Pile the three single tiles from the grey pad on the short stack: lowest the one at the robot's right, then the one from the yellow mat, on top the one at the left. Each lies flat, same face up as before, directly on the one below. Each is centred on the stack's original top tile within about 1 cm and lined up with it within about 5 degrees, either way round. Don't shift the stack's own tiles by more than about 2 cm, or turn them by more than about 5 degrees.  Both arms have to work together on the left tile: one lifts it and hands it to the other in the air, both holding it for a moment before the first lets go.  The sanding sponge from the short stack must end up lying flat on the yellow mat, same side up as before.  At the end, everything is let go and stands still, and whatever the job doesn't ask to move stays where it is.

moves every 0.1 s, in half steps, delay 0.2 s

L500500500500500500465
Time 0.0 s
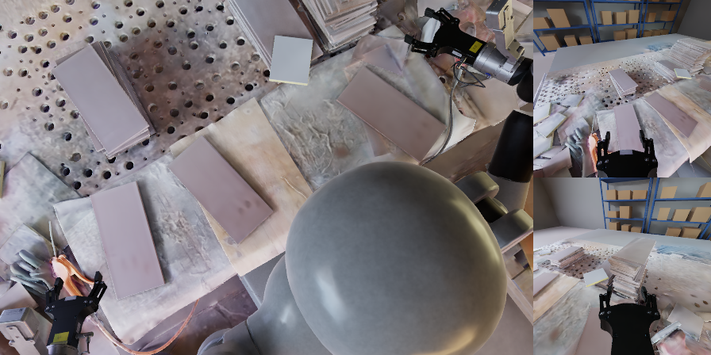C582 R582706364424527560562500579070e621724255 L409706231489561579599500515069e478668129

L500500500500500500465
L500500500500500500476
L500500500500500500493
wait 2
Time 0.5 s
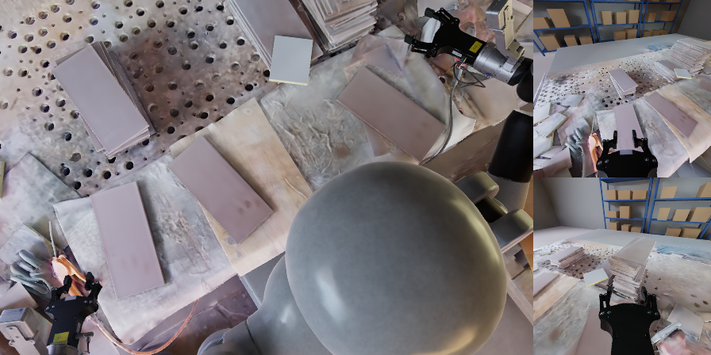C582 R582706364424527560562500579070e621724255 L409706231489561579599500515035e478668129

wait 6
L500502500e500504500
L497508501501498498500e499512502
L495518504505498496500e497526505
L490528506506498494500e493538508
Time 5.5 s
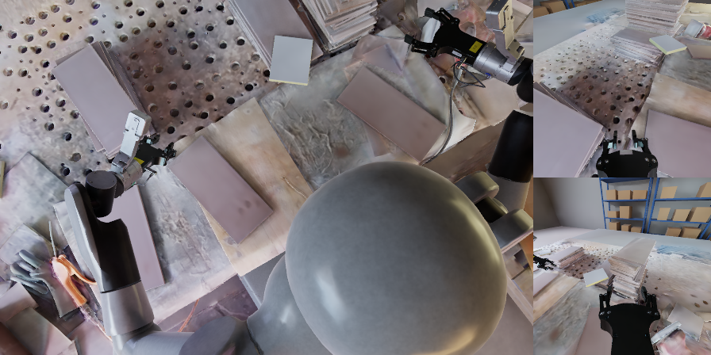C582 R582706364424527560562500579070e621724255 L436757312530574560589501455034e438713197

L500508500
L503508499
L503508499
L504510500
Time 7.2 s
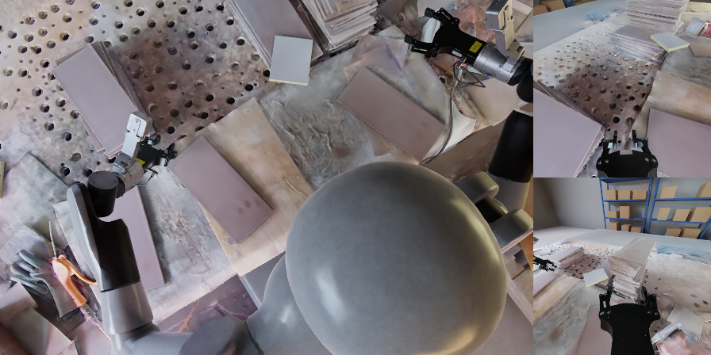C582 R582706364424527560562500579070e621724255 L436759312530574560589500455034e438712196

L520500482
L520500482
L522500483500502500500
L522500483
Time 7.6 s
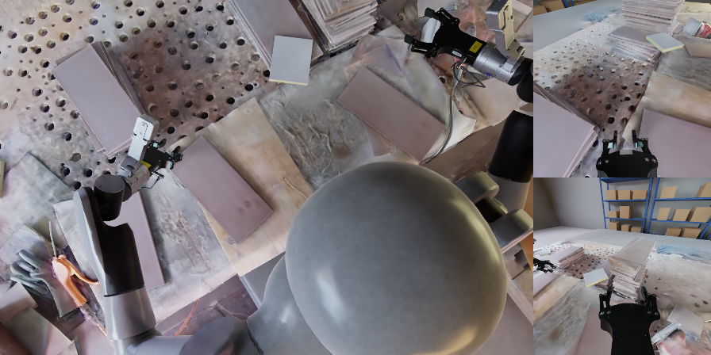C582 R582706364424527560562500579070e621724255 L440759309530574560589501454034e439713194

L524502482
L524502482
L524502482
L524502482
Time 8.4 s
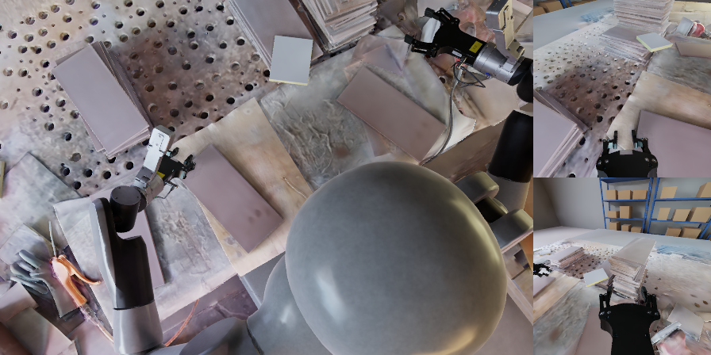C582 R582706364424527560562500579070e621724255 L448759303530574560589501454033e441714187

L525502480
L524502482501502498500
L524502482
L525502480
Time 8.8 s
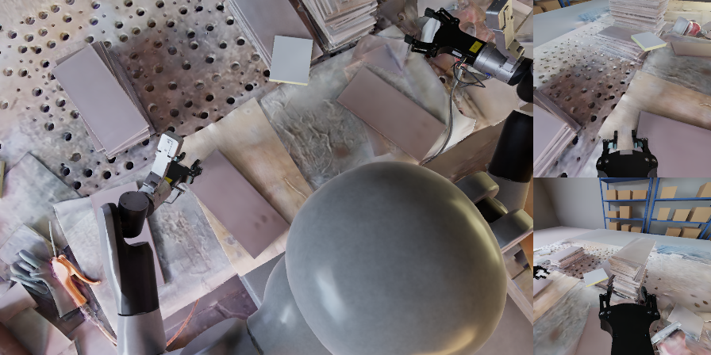C582 R582706364424527560562500579070e621724255 L453759300531574560588501453033e443714184

L525502480
L525502480
L525502480
L525502480498502499500
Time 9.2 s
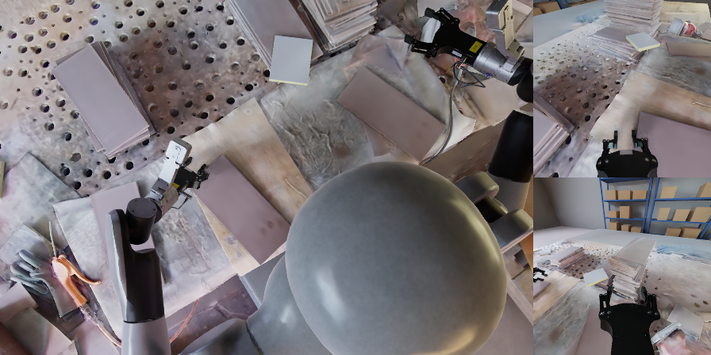C582 R582706364424527560562500579070e621724255 L457759297531574560588501453033e445715180

L524502482
L524502482
L517502487
L507502492
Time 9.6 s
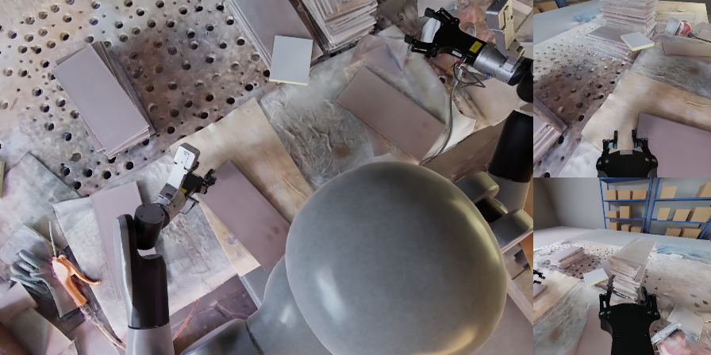C582 R582706364424527560562500579070e621724255 L462759294532574559588501452033e446715177

hold
hold
hold
L494458506
L486414517
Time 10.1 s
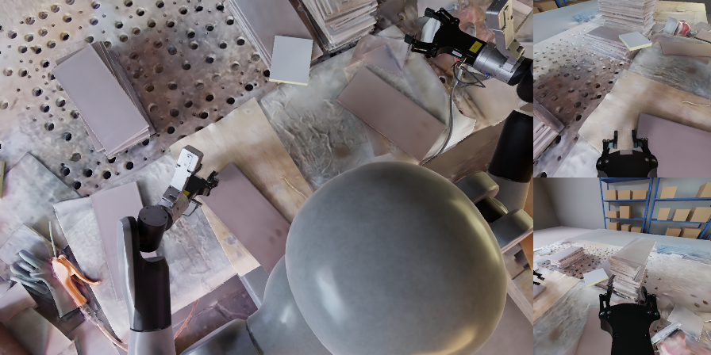C582 R582706364424527560562500579070e621724255 L463759293532574559588501452033e446714177

L483430522
L489472512
L499496502
L499496502
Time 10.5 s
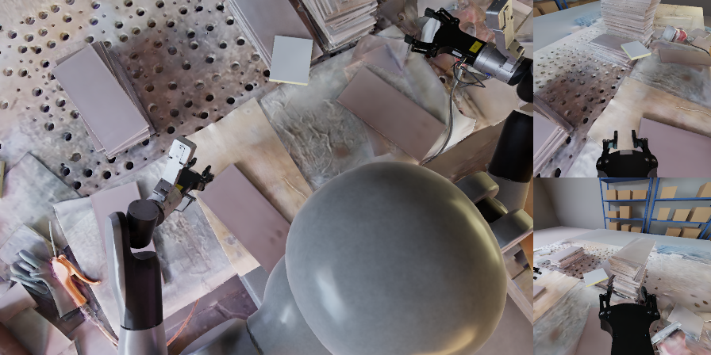C582 R582706364424527560562500579070e621724255 L461749295532574559588500452033e443713180

L499496502
L499496502
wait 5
L524478523512504511500
L548456544521508524500
L571446553525512524500
L570446554525512524500
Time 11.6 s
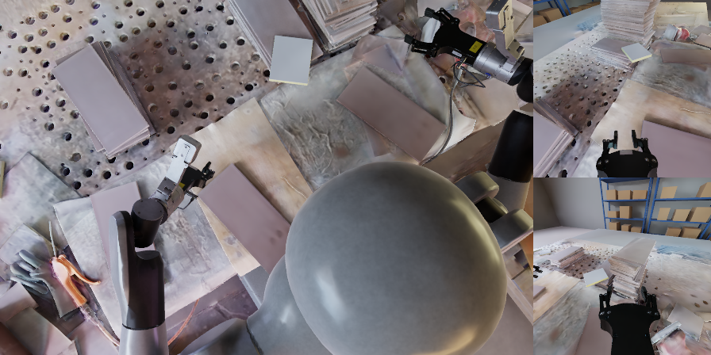C582 R582706364424527560562500579070e621724255 L463745298528573562587509451033e443714181

L570446554525512524500
L570444554525512524500
L546468532515508513500
L521490508503504502500
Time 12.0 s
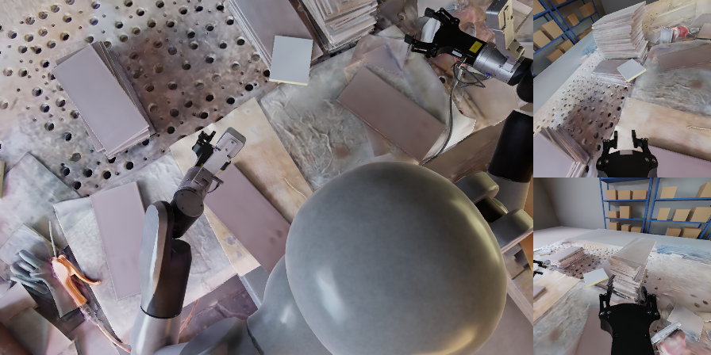C582 R582706364424527560562500579070e621724255 L475735310519565574579534449033e444717189

L504500500
L504500500
L504500500
L504500500
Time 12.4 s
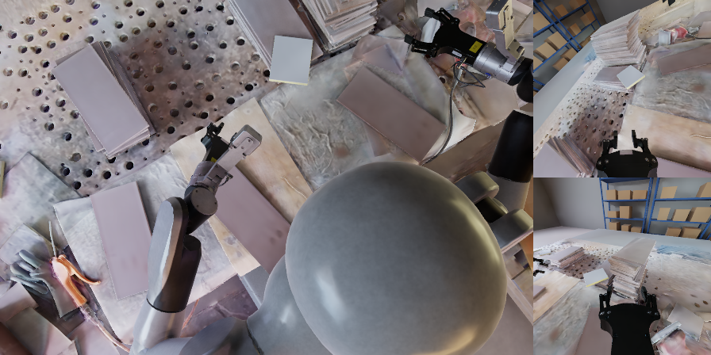C582 R582706364424527560562500579070e621724255 L479732312518563576577539449033e444717193

hold
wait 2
L496506507502498504500e502502501
L486518524506496510500e507506508
L476534546510492519500e513512517
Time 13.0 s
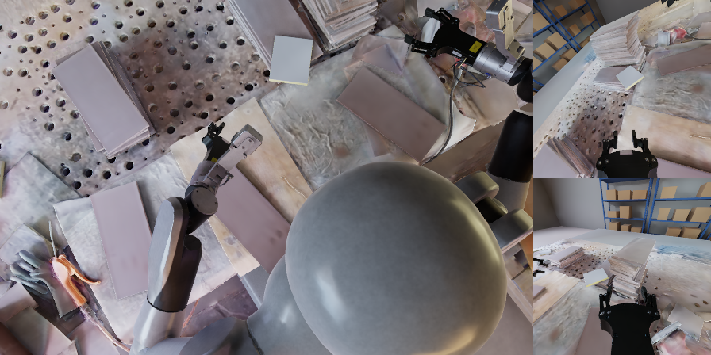C582 R582706364424527560562500579070e621724255 L479732312518563576577540449033e445718193

L471544566514490527500e519516527
L479550576519494534500e525518533
L493550579523498544500e529520538
L519546578528504548500e532520544
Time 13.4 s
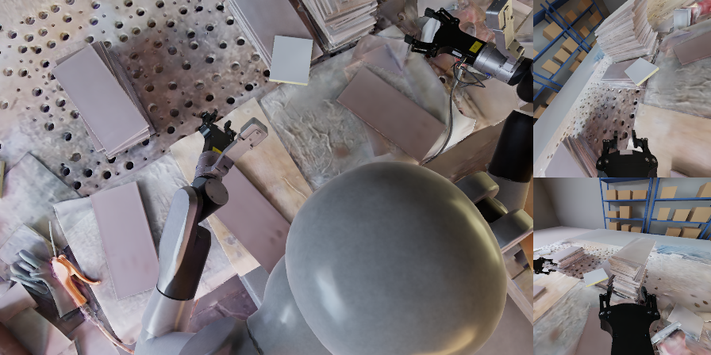C582 R582706364424527560562500579070e621724255 L473738323503557582571557458033e448720197

L554534575531512550500e536518546
L585524565534520550500e537516547
L615512553536530549500e536512546
L632508535536534546500e533508542
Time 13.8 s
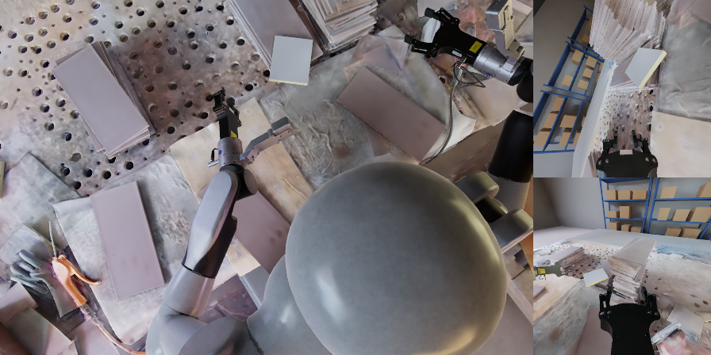C582 R582706364424527560562500579070e621724255 L479745340489534593542587473033e454724206

L638504517534534538500e531506539
L630504503529534530500e526504531
L602504495519528523500e519502523
L561504494511516513500e511500513
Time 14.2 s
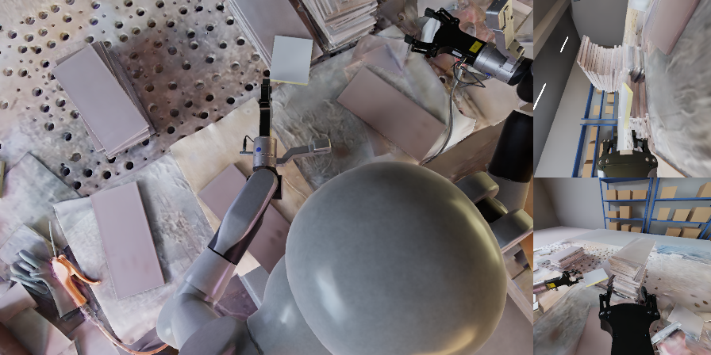C582 R582706364424527560562500579070e621724255 L505745346506506600508599493033e461726214

L524502498504506505500e505500507
L504502500
hold
hold
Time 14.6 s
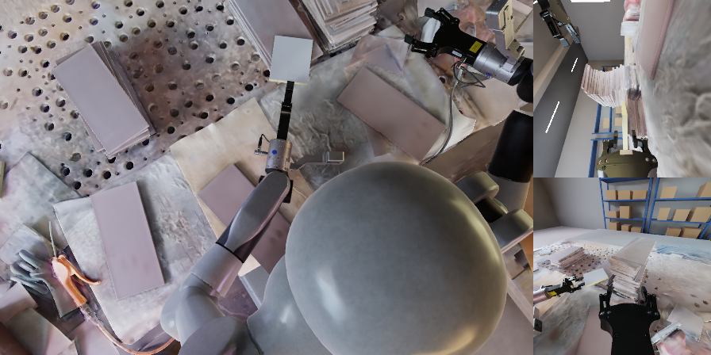C582 R582706364424527560562500579070e621724255 L516745345516500599500600500033e463726217

hold
L503502518e508500514
L508500551e523496541
L508494558e528494548
L503492534e514496527
L499498509
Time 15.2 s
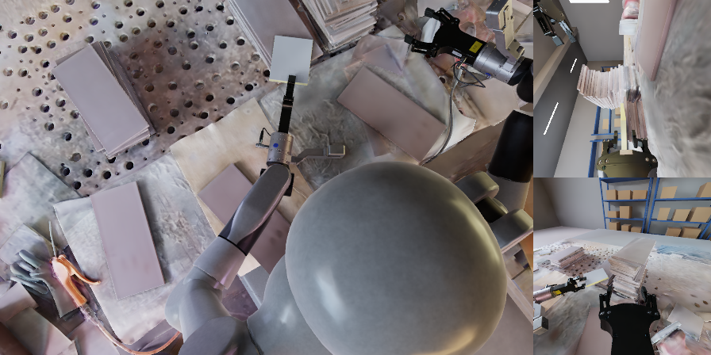C582 R582706364424527560562500579070e621724255 L518746351517501599499600499033e465726221

hold
hold
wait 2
L497498501501500498467
L499500502501500498467
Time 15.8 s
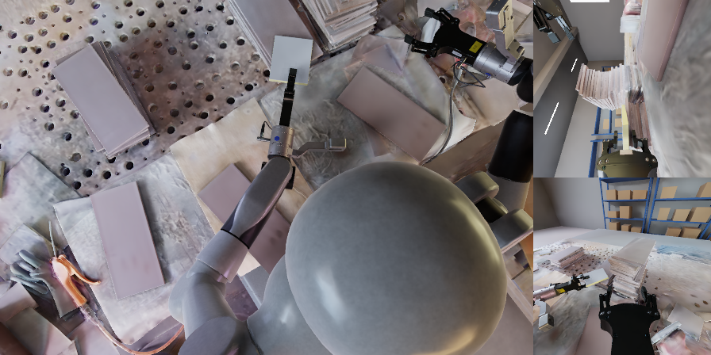C582 R582706364424527560562500579070e621724255 L518746353516500599499600500033e467725224

L498502499500500500479
L501500498500500500491
L501498498500500500491
L500500500500500500491
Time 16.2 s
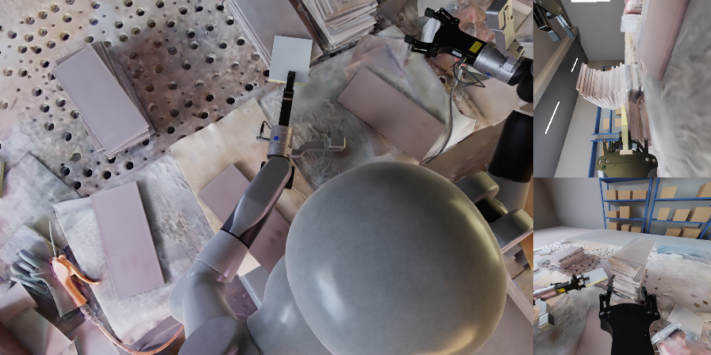C582 R582706364424527560562500579070e621724255 L518746354516500599500600500010e467725224

L500476500
L500452500
L475438479498516503491
L451440458493530508491
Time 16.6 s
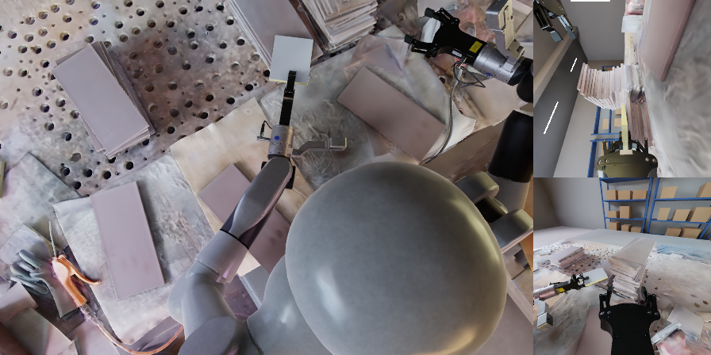C582 R582706364424527560562500579070e621724255 L518743353516501599500600499010e464724223

L426444448491532511491
L431440448491532511491
L431442448491532511491
L432440449492534509491
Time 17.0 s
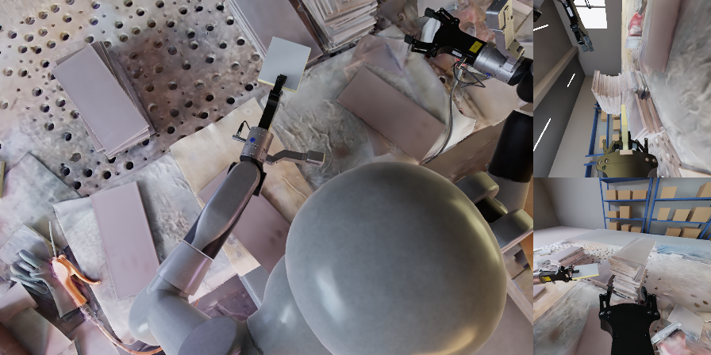C582 R582706364424527560562500579070e621724255 L510732344537508593496600493010e446717216

L455462474496518507491
L478484499
hold
hold
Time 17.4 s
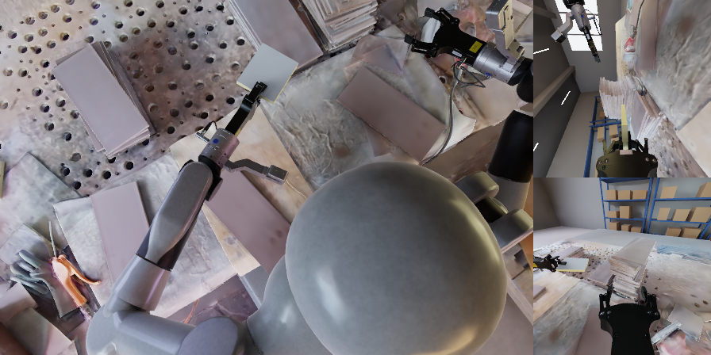C582 R582706364424527560562500579070e621724255 L500724337552515584489599489010e432706210

hold
L501506498502504501491e496494502
L506528490503516506491e487482511
L502560476502528513491e477466519
L484582460499536518491e470452524
L455596446493540517491e466440527
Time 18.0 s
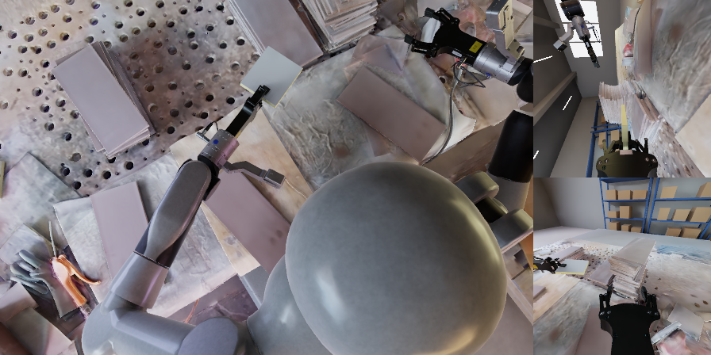C582 R582706364424527560562500579070e621724255 L502727334559514579486599493010e430703212

L420594435488538514491e465434524
L391580430481530512491e468432519
L378556436479520509491e474438513
L390530450481512505491e482450508
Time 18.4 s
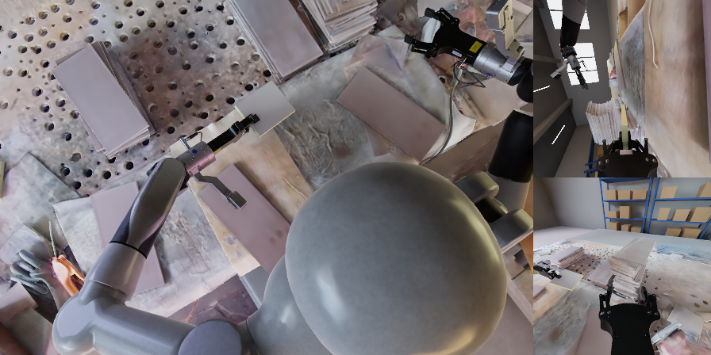C582 R582706364424527560562500579070e621724255 L493745321578524558476597492010e424692216

L426514471488506505491e488468505
L466506492e496486502
L489502498
hold
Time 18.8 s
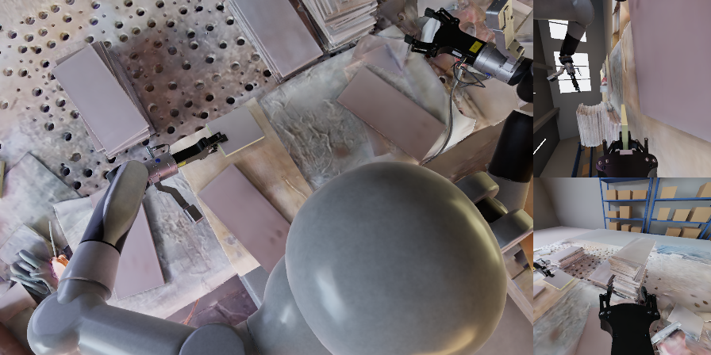C582 R582706364424527560562500579070e621724255 L476751312582532548472595484010e421683218

hold
hold
L500500500500500500540
L500500500500500500540
L500500500500500500536
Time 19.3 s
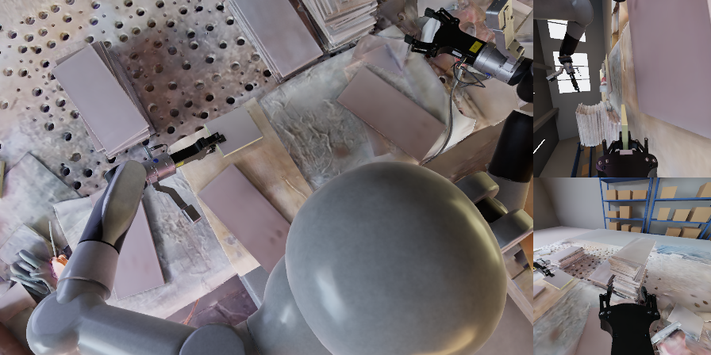C582 R582706364424527560562500579070e621724255 L475751312582532548472595484013e421683218

L500500500500500500516
L500500500500500500505
hold
hold
